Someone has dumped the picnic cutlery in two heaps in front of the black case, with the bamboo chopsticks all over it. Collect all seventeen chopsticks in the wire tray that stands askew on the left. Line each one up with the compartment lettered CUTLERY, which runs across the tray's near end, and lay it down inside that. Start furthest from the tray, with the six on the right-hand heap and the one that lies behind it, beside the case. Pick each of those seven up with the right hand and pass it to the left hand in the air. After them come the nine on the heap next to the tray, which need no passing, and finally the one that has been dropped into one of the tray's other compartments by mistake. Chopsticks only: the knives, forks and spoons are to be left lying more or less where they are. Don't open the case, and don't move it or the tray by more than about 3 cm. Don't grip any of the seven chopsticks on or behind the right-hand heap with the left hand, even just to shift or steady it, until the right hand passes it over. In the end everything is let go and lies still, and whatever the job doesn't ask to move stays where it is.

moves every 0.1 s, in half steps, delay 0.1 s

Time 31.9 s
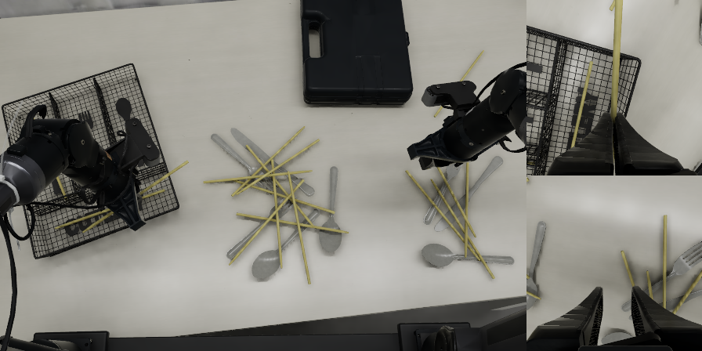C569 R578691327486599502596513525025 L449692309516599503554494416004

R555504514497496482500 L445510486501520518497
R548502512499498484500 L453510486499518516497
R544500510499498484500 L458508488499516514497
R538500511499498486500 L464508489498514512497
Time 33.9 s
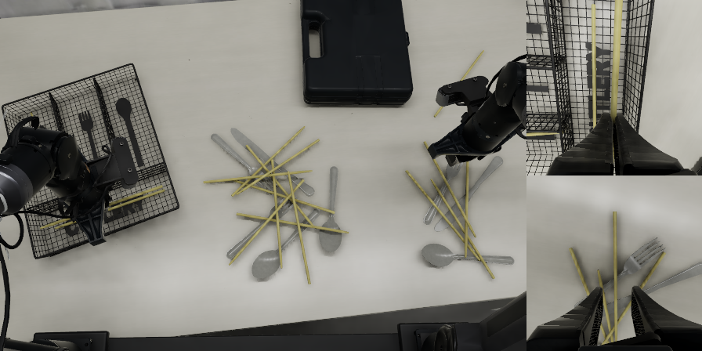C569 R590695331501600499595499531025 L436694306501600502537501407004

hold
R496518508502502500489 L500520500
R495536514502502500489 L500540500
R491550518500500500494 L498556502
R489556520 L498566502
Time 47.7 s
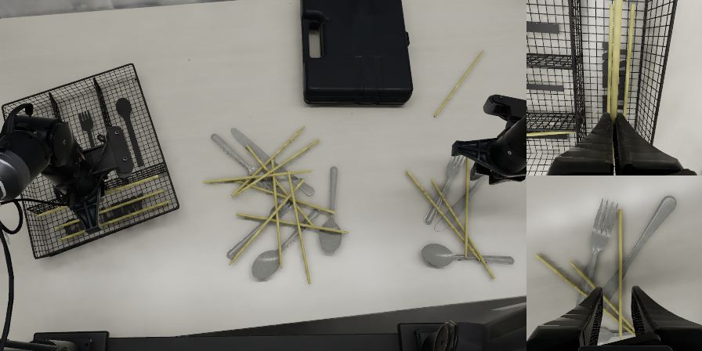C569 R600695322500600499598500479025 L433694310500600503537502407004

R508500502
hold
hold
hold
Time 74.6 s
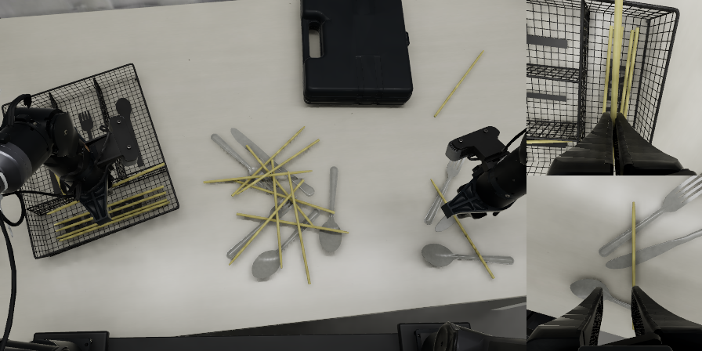C569 R590692306495600498592505540025 L437693313505600503542501409004

R530500497504496488500 L472508497498508510497
R524500497502496490500 L480508497498506506497
R518504499502498494500 L486508497
R514510499 L490506496
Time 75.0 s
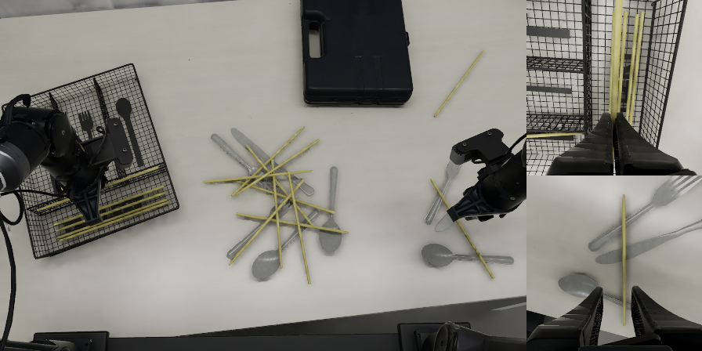C569 R593693306499600498591502541025 L433693313502600503538502407004

R510514500 L492506496
R508512500 L494506496
R508508500 L494506496
R508504500 L494506496
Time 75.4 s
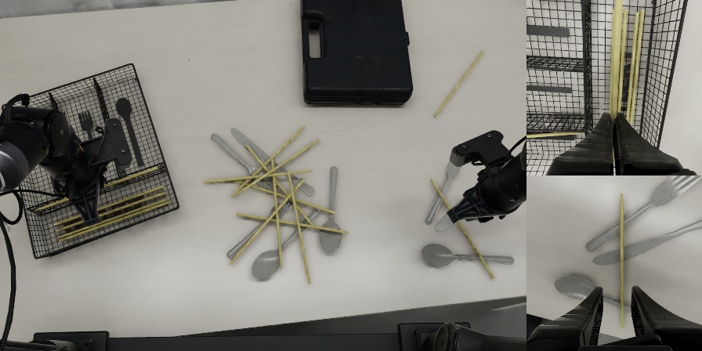C569 R593694306499600499591501541025 L433693313502600503537502407004

R508504498 L496504496
R508504498
R508502498
R506502500
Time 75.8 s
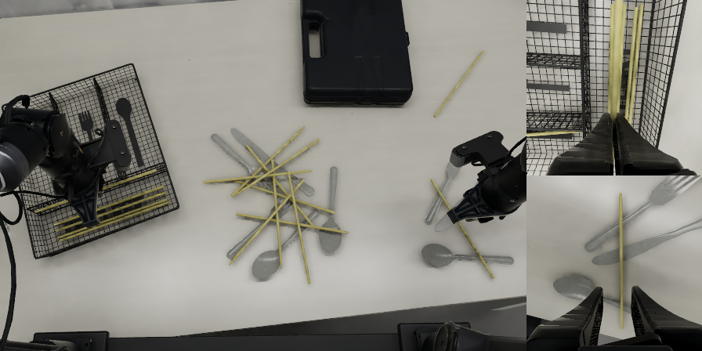C569 R594695306500600499591500541025 L432694312501600502537501407004

hold
hold
hold
hold
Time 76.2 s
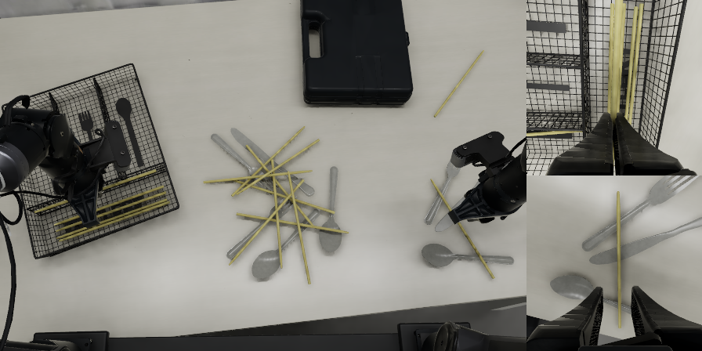C569 R594695306501600499591500542025 L432694312501600502537501407004

R504518494500500500489 L500528500
R510536488500500500489 L500556500
R511552484500500500495 L500578502
R511556486 L500582506
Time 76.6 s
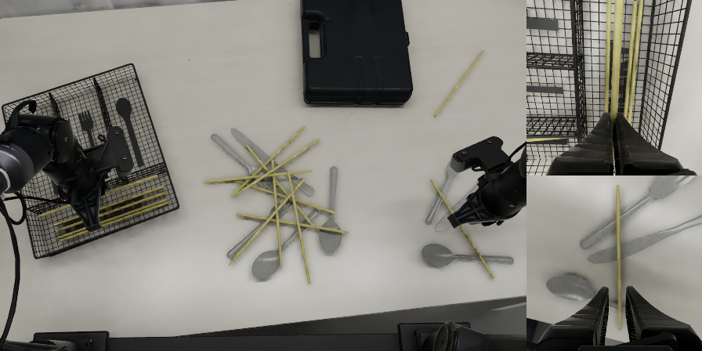C569 R595698304500600499591500541015 L432699311501600500537500407004

R510556490 L500568508
R508556496 L500552508
R504554500 L500532506
R502552502 L500518506
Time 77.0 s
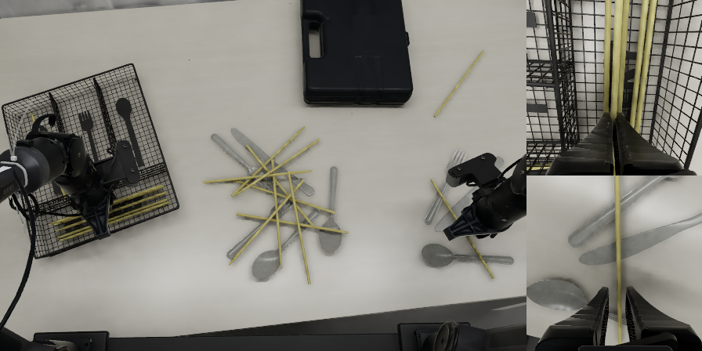C569 R596708302500600499591500541015 L432710312500600500537500407004

R502540502 L500508504
R502530502 L500504504
R500516502
R500506502
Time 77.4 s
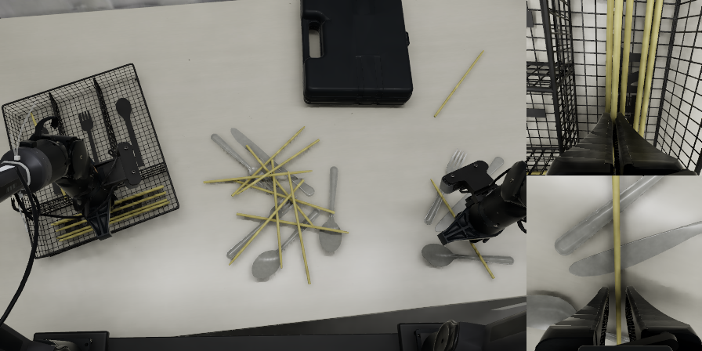C569 R597715302500600499591500541015 L432712312500600501537501407004

hold
hold
hold
hold
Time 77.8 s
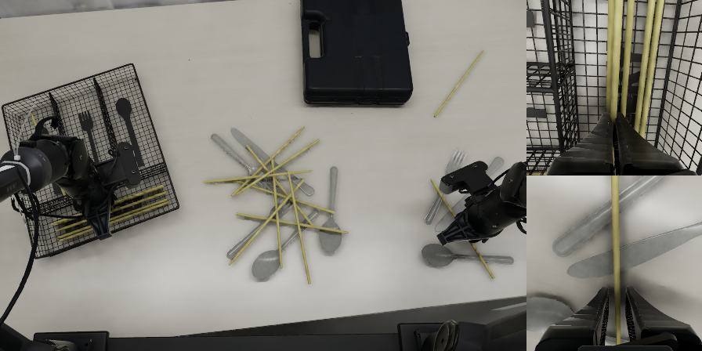C569 R597715302501600499591500541015 L432712312500600501537501407004

R498500500500498500485 L502500500502500500514
R498500500500498500485 L502500500502500500511
L502498500500500500507
hold
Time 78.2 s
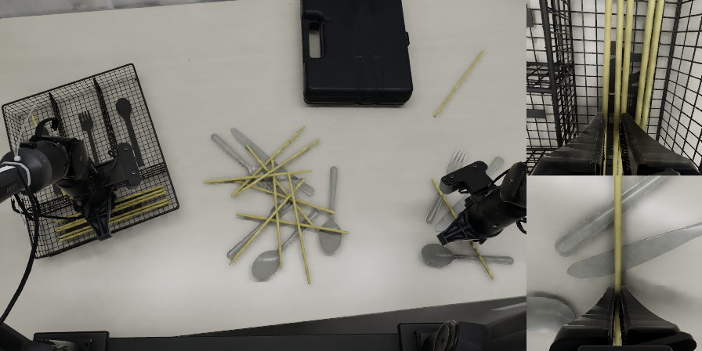C569 R597715302501600499591500542003 L432712312500600502537501407014

hold
hold
R500488500 L502468502
R500476500 L500438502
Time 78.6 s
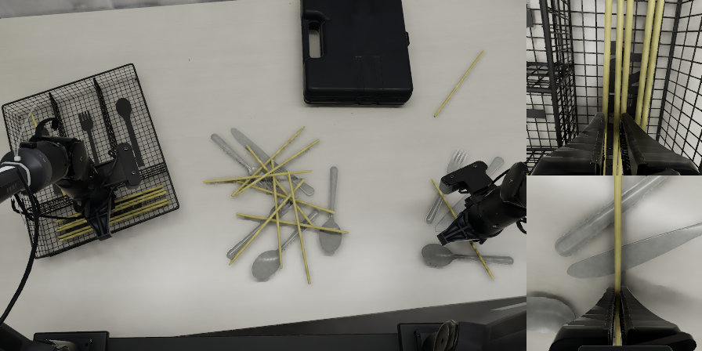C569 R597715302501600499591500542003 L432712312500600502537501407014

R500478500 L500444502
R500444502 L500418502
R500412502 L500392500
R500410502 L500410500
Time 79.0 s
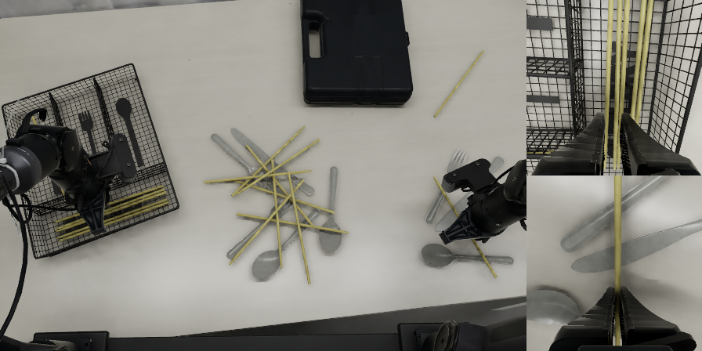C569 R597710302501600500591499542003 L432702313501600502537502407014

R500428498 L500448498
R500450498 L498482496
R500460500 L498490498
R500466500 L498490500
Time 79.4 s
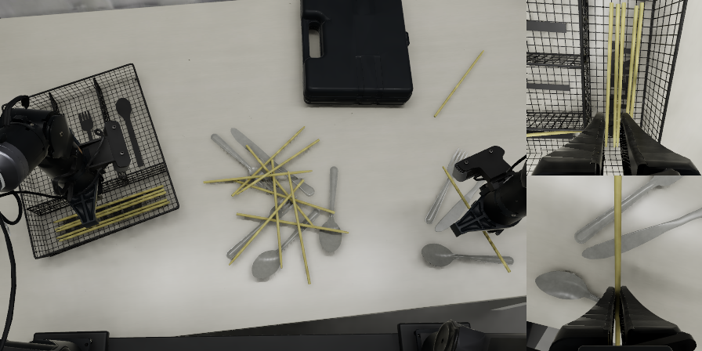C569 R597700303501600500591500542003 L432694312501600502537501407014

R500468500 L500492502
R500470502 L500496502
R500472502
R500472502
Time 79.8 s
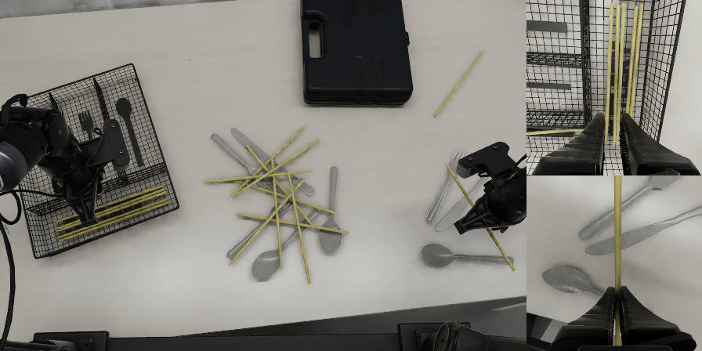C569 R597697303501600499591500542003 L432693313501600502537501407014

R500476502
R502482502
R502486502
R502488502
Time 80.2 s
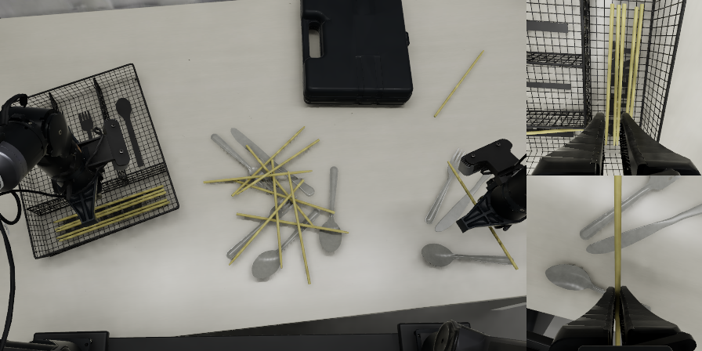C569 R597695303500600499591500542003 L432693313501600502537501407014

R500488502
R500488502
R500492502
R500496500
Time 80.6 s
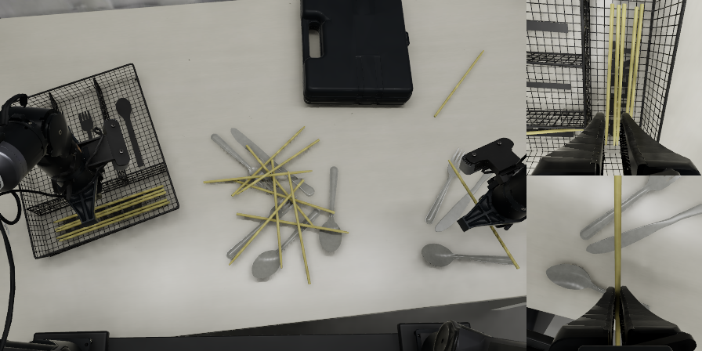C569 R597694303501600500591500542003 L432693313501600502537501407014

hold
hold
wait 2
R474496501500504508497 L524486501500488490518
R446492504499508516497 L550474502499474482518
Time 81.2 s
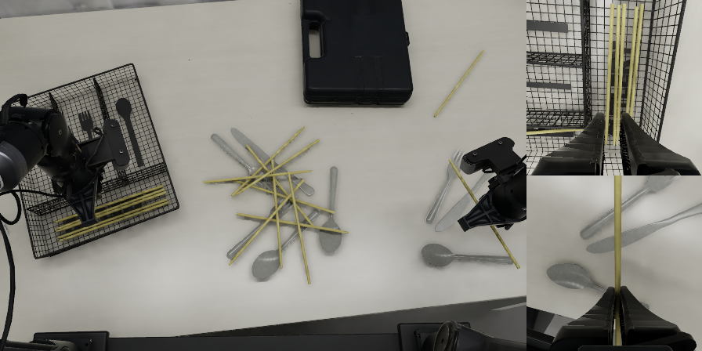C569 R597693303501600500591499542003 L432693313501600502538501407018

R424488505499512524497 L570464503499464474509
R412486507497516528497 L582462503497462468500
R408486507497516530497 L584464503495462468500
R408486507497516530497 L586466503493462468500
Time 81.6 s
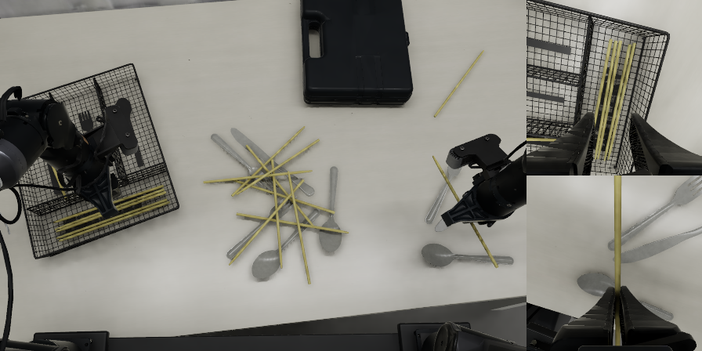C569 R586692303490600499592509538003 L442688314513599503553496416031

R408486507497516530497 L588468503491462468500
R408484507497516530497 L588468503489462466500
R408484507497516530497 L590470503489462466500
R408484507497514530497 L590474503487462466500
